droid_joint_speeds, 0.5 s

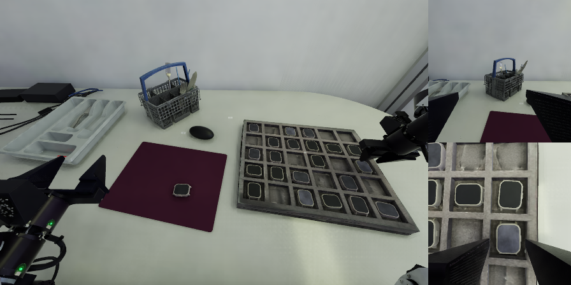R joints -30 109 75 -43 -6 -23, 348 -478 70, 21 -2 -98, -11 -99 0, 46. L joints 3 0 0 -1 1 -1, 241 296 202, 100 1 -4, 1 -100 2, 88. Camera 32 8 481, 69 1 -73, 1 -100 -1

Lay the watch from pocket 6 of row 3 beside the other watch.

[0.00, 0.05, -0.11, 0.16, 0.00, 0.00, 0.49, 0.00, 0.00, 0.00, 0.00, 0.00, 0.00, 0.00]
